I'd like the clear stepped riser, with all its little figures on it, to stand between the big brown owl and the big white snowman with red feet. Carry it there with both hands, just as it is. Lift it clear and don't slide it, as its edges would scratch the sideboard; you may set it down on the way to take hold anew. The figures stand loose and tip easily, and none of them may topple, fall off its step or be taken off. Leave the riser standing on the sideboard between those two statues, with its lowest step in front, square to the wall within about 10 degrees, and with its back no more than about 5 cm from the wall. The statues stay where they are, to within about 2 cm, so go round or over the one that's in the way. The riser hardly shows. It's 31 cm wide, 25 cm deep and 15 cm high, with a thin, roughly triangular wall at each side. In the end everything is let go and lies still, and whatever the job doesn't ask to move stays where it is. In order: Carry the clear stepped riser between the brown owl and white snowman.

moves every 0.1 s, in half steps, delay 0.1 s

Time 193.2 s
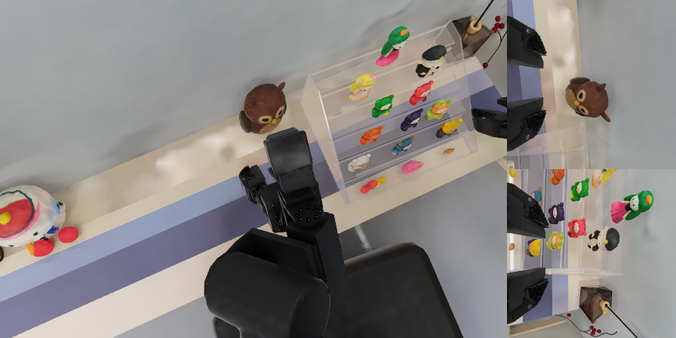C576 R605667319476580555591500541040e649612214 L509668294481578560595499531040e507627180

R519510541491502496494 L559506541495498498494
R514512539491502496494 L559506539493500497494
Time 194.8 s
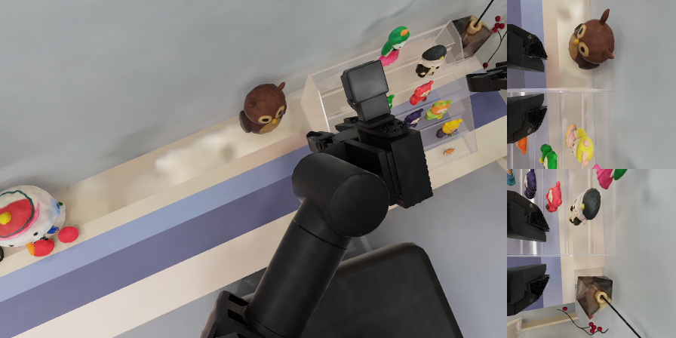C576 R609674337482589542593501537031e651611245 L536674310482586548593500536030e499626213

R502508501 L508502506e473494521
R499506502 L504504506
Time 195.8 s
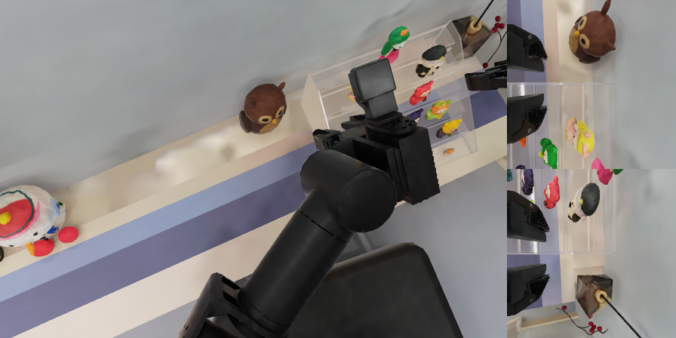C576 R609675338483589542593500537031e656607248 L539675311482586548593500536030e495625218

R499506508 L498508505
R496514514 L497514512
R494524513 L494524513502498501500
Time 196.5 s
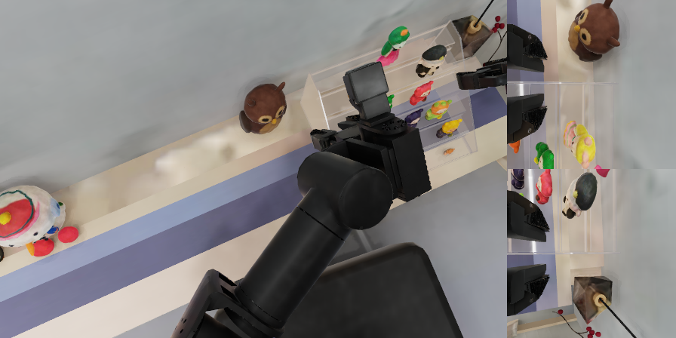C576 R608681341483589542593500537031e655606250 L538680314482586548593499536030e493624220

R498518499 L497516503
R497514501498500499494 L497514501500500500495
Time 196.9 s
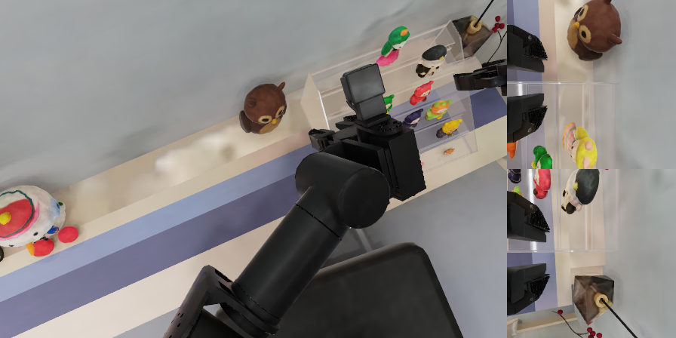C576 R608684342484589542593500537028e655606251 L538683314482586548593499536028e492623221

R499510497 L499508502e482492516
R498512499 L496508505
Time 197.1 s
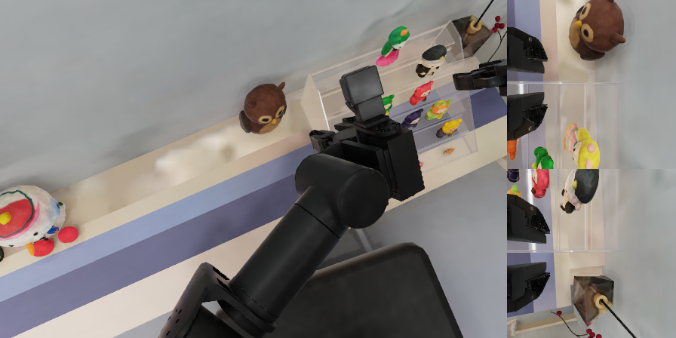C576 R608685342483589542593500537026e655606251 L538684314482586548593499536026e491623222

R499514497 L497510501
R496512498 L497510501
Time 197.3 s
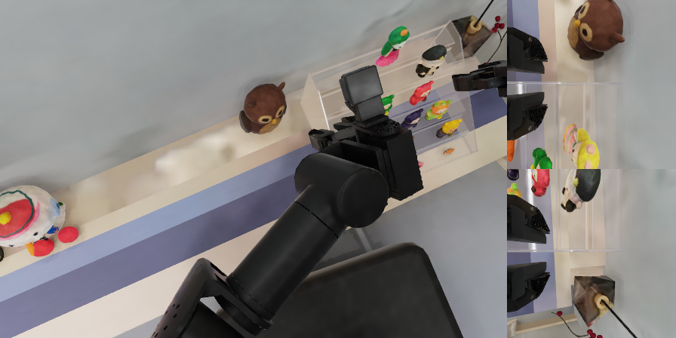C576 R608686342484589542593500537025e655606251 L538685315482586548593499536026e490622223

R498510499 L497510501
R498510499 L499510502e491494511
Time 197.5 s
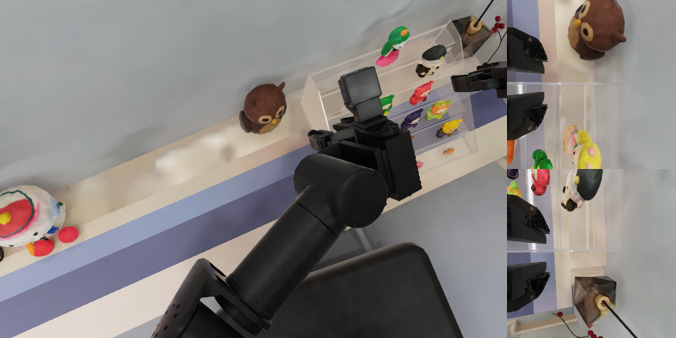C576 R608687342484589542593500537025e655606251 L538686315482586548593499536026e490622223

R497506501 L500506500e491494511
hold
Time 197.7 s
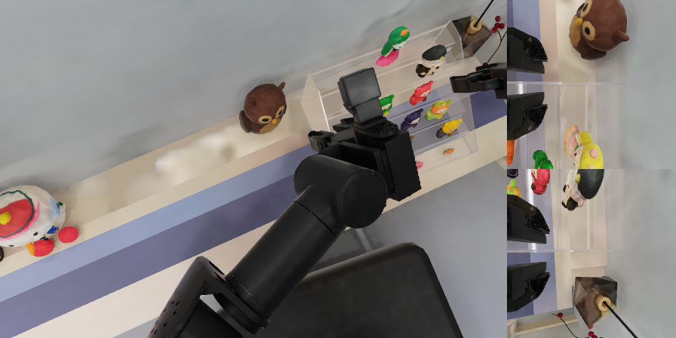C576 R608688342484589542593500537025e655607251 L538687315482586548593499536026e490622224

hold
hold
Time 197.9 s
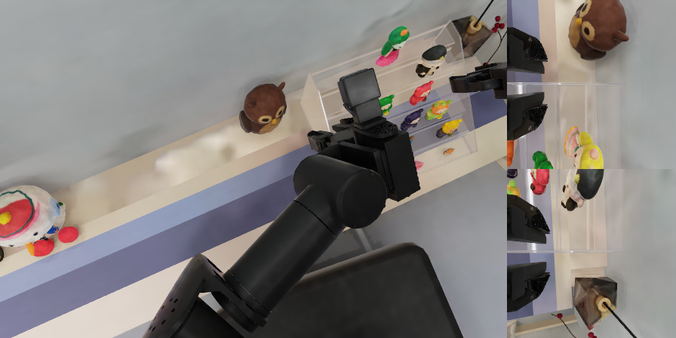C576 R608688342483589542593500537025e654607251 L538687315482586548593500536026e489622224

hold
R498502499500500500491 L499500502500498500490
R496506498500500500491 L499500502500498500490
R498504499500500500477 L500500500500500500476
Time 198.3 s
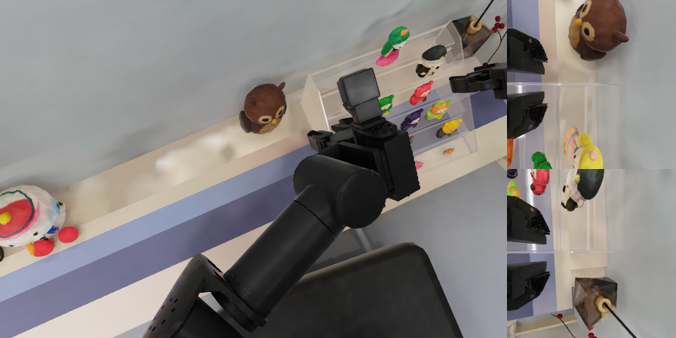C576 R608688342483589542593500537022e654607251 L538687315481586548593500537022e489622224

R498502499500500500481 L502498501500500500481
R500500500500500500488 L502498501500500500489
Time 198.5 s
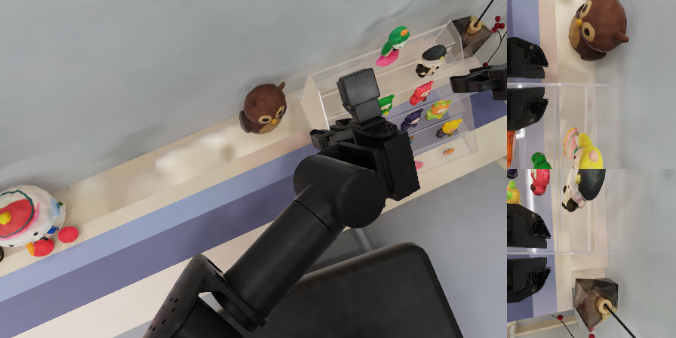C576 R607689342483589542593500537008e654607251 L538687315481586548593500537007e489622224

hold
hold
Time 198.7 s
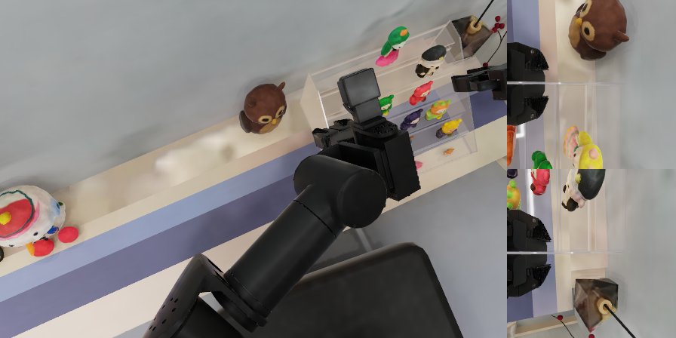C576 R607689342483589542593500537003e654607251 L538687315482586548593500537003e489622225

hold
R500498500
R500496500 L500498500
R500492500 L500490500e486494511
R501486503 L500484500e484492512
R500478504 L500478504
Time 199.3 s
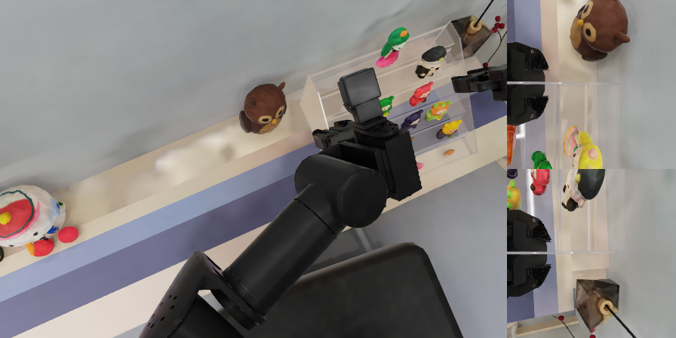C576 R607689341483590541593500537003e654607251 L538687314481586547593500537003e488621225

R501470507499500497498 L501474507499500497498
R501470507 L501474507
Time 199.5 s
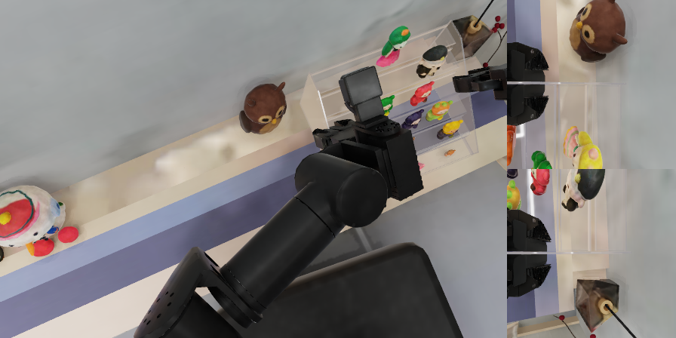C576 R607687341484590540593500537003e654607251 L538685314481586547593500537003e487621226

R500472511 L499474508
R499482508 L499482506
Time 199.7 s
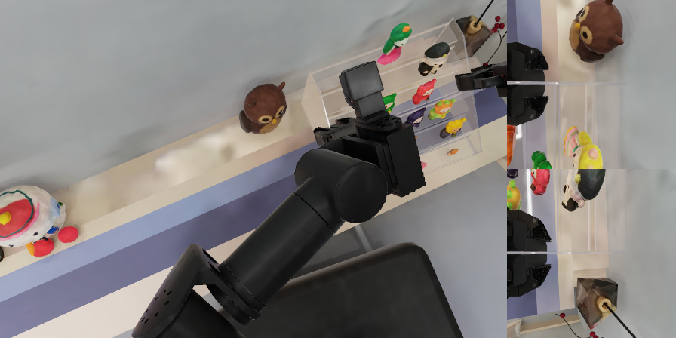C576 R607685341484590539593500537003e654607252 L538683314482587546593500537003e487620227

R499488506 L500490504e485490515
R501490507 L500492504e486490516
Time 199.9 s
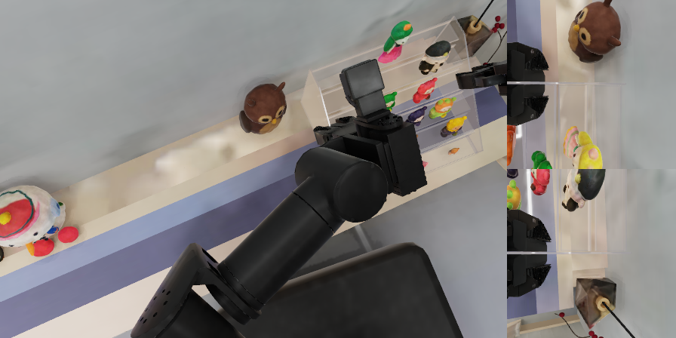C576 R607684341484590540593500537003e654607252 L538682314482587546593500537003e486620227

R501490507 L499492506
R501492507 L501494507
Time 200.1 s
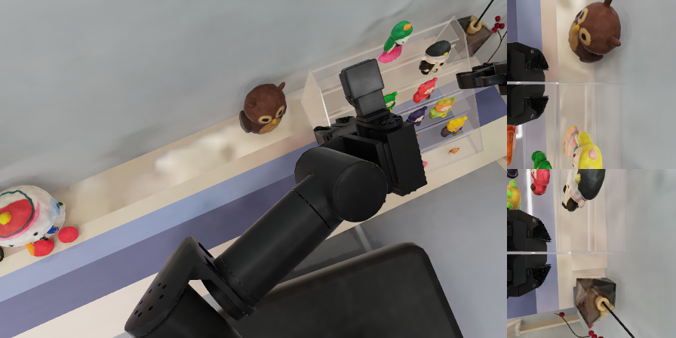C576 R607684341484590540593500537003e654607252 L538682314482587546593500537003e485619228

R501492507 L500494504
R500494504 L501496503
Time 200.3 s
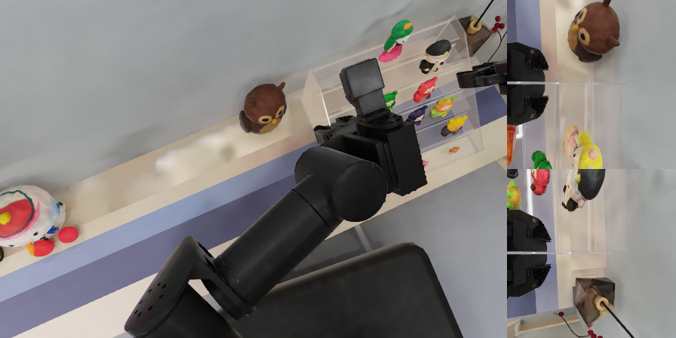C576 R607684341484590540593500537003e654606252 L538682314482587546593500537003e485619228

R500496504 L501496503
hold
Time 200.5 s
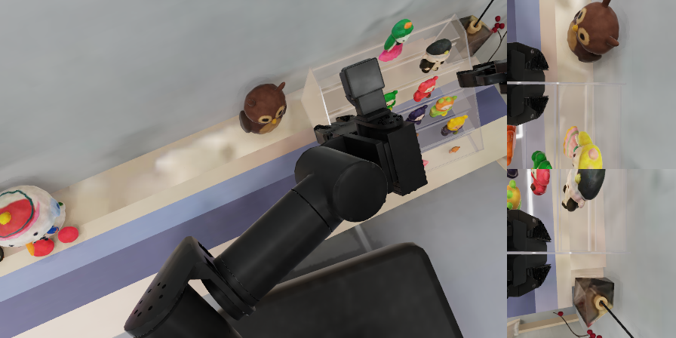C576 R607683342484590540593500537003e654606252 L538681315482587547593500537003e485619228

hold
hold
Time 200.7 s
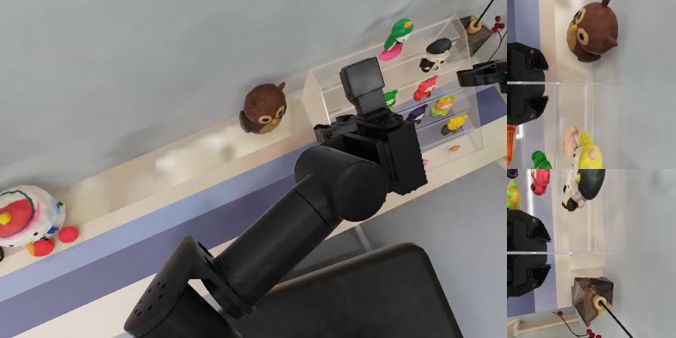C576 R607683342484590540593500537003e654606252 L538681315482587547593500537003e485619228

hold
R501500498
L501500498
R499500488 L499500488
R498502480 L498502480
R498504464 L498504464e480502485
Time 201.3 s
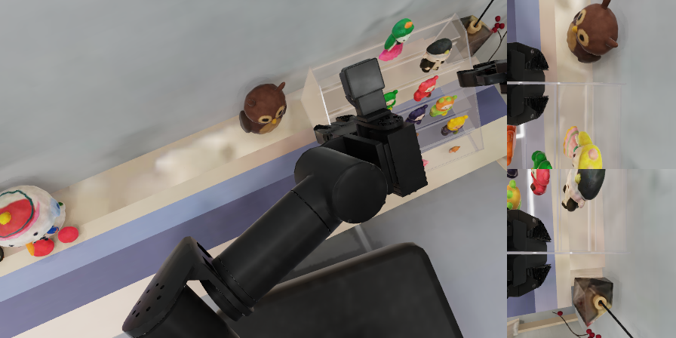C576 R607683341484590541593500537003e654606251 L537681314482586547593499537003e484619228

R498502455 L498504455e477504479
R494502445e516496463 L494502445
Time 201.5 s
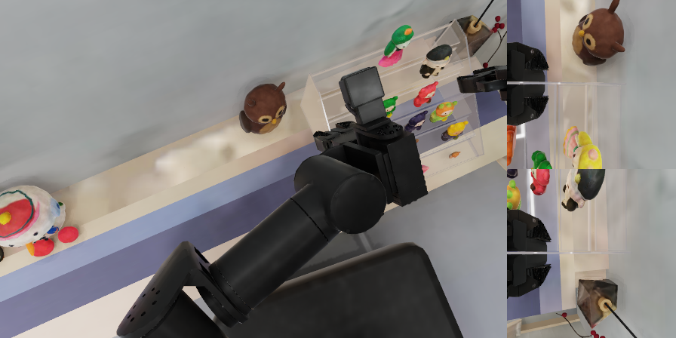C576 R607683337484590541593500537003e655607249 L537681310482586547593499537003e482620226

R490500437e517494457 L491502435
R484504432 L486504428
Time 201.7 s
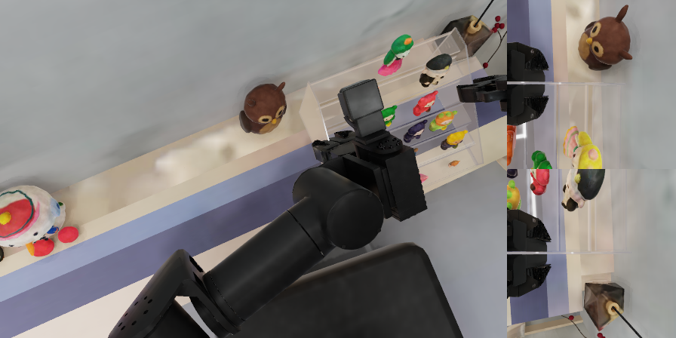C576 R606682332484590541593500537003e657607245 L536681305482586547593499537003e479620223

R477504433 L480504430498500499498
R467502440498498499498 L469504436
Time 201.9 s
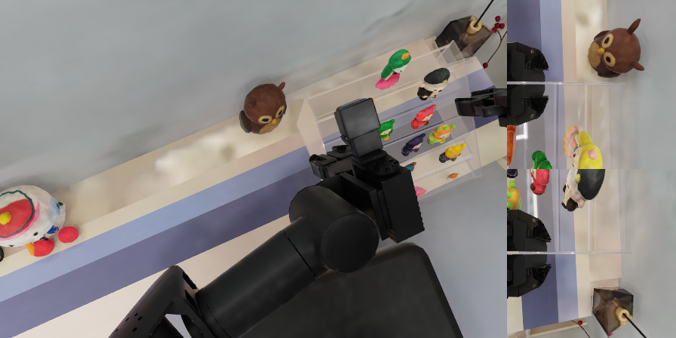C576 R604683326484590541593500537003e657607240 L534681298482586547593500537003e476621218

R459500445 L460504441498498499498
R448500453 L451502448e464500438
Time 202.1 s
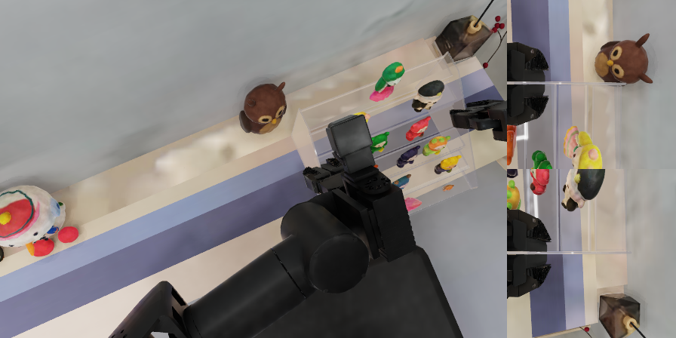C576 R600683320484590540593499537003e656608236 L531681292482587547593499537003e472621213

R442502457 L446504453e462496437
R439502465500496500498 L441504459
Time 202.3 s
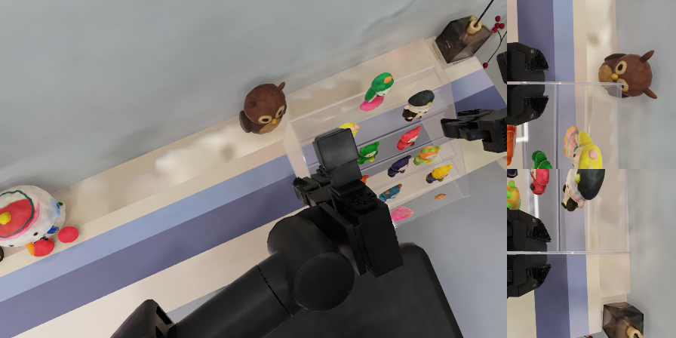C576 R595683316484590540593499538003e654611234 L526681288482587546593500538003e468621208

R435500469e474520500 L440502463500498500498
R434500471 L438502466
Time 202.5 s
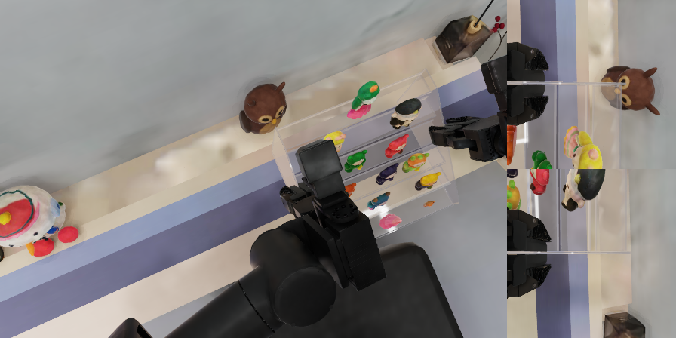C576 R589683312484590540592499538003e651613233 L520681284482587546593500538003e463619203

R434502471 L438502466498498499498
R434502471 L436502466e461476450
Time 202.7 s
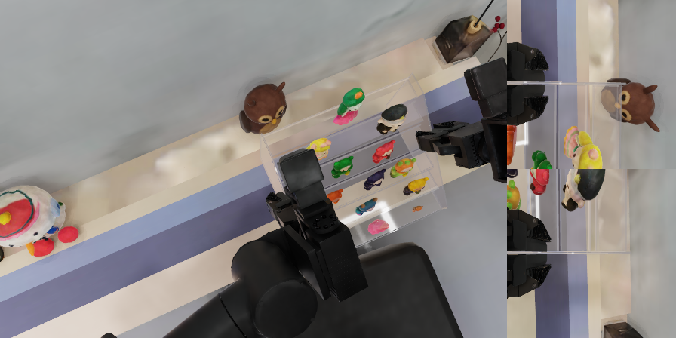C576 R583683310484590540592499539003e648615233 L514681281481587546592499538003e458617199

R433500473499496502498 L437500468e462474446
R433500473 L438502466500498500498
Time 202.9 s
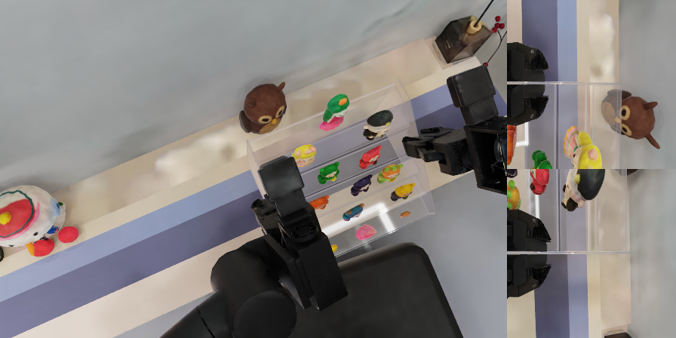C576 R576683307484590540592499539003e643618232 L507681278481587546592499539003e454614194

R434500471 L437502468
R434500471 L436502468
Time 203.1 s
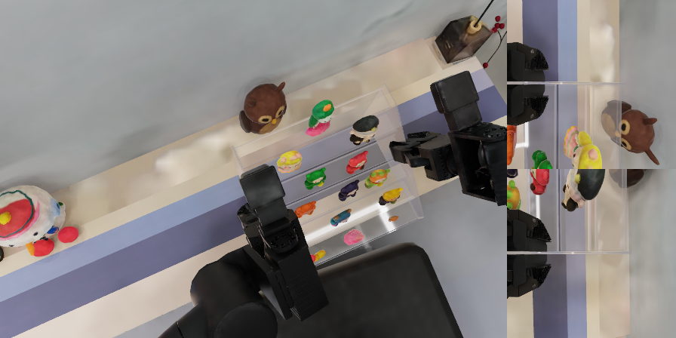C576 R570683305483590540592500540003e639620232 L501681275481587546592499539003e450611190

R432502470e463516506 L436502468
R432502470e466514507 L436502468
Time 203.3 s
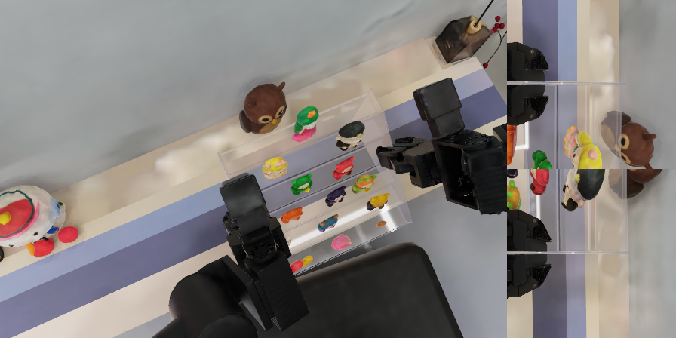C576 R563683302483590540592500540003e635622231 L495681273481587546592499539003e445606186

R435502469 L436502468
R435502469 L436502468
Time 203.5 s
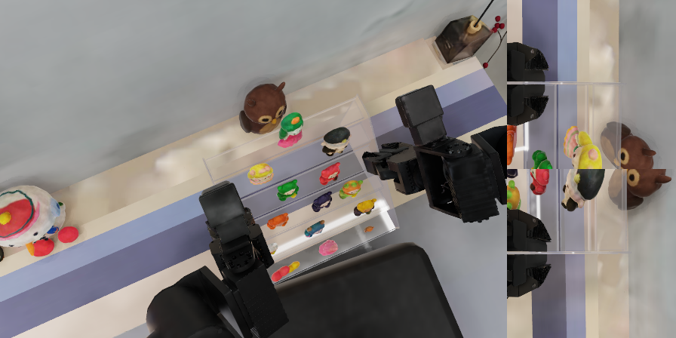C576 R557683299483590540592500540003e631624232 L488681270481587546592499539003e441601183

R435502469 L436502468
R433502469 L436502468e472446468
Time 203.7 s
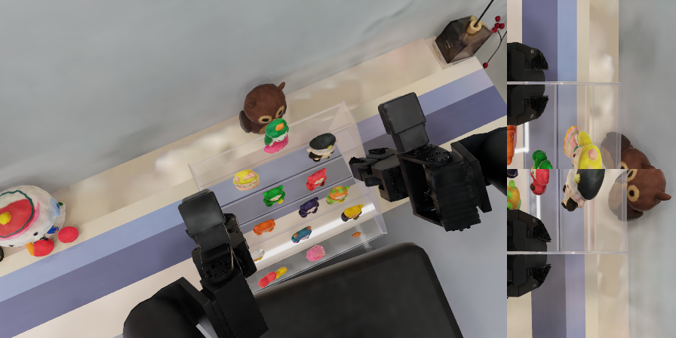C576 R551683297483590540592500540003e626625231 L482681267481587546592499539003e437595180

R433502469e462510507 L436502468e476446470
R436502468e465508511 L436502466
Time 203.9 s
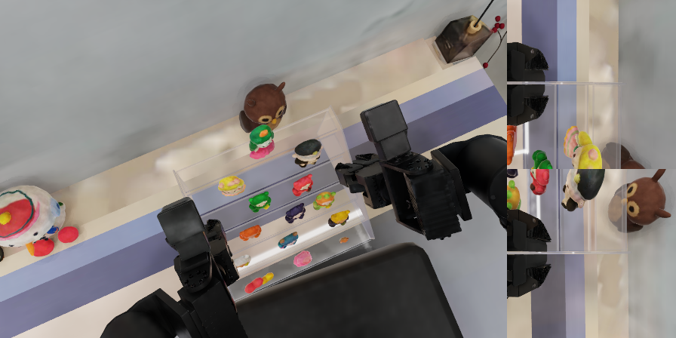C576 R544683294483590540592500540003e622627231 L476681264481587546592499539003e434589177

R436502468 L437502464
R434502467 L435502463
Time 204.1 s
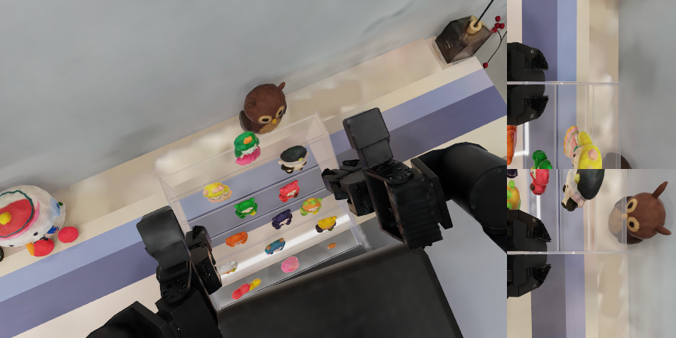C576 R538683291483590540592500540003e618627231 L469681261481587546592499539003e432583175

R435502465 L435502463
R436502466e461504509 L436504466
